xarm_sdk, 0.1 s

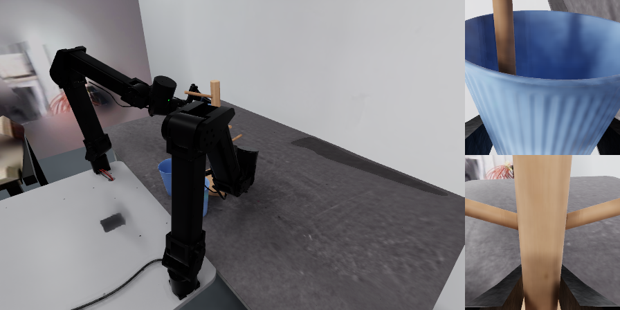R 297 -53 92, 21 96 -19, 98 -21 1, 24. L 328 43 237, 95 -11 -30, -25 35 -90, 70. Camera -140 -642 554, 56 65 -52, 76 -65 0
right.set_servo_cartesian([297.2, -53.2, 91.8, 177.2, -79.2, 80.7])
right.set_gripper_position(231)
left.set_servo_cartesian([327.6, 43.1, 237.1, -108.4, 17.6, -102.6])
left.set_gripper_position(674)

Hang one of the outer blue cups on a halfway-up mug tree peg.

right.set_servo_cartesian([297.3, -53.2, 91.7, 177.4, -79.2, 80.5])
right.set_gripper_position(0)
left.set_servo_cartesian([327.6, 34.4, 240.6, -106.5, 15.9, -101.1])
left.set_gripper_position(557)
